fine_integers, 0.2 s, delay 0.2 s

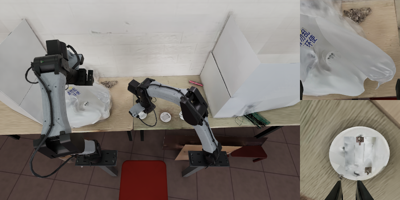R 261 45 45, 1 0 -100, 74 67 1, 17. L 274 341 306, 49 0 -87, 1 -100 1, 98. Camera -186 41 867, 54 -2 -84, 0 -100 3
26076,4526,4495,12674,28619,148,1664,27447,34113,30593,30360,140,7949,9820

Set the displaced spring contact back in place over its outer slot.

25579,4549,4621,12796,28555,577,1646,27445,34105,30596,30354,141,7950,9820
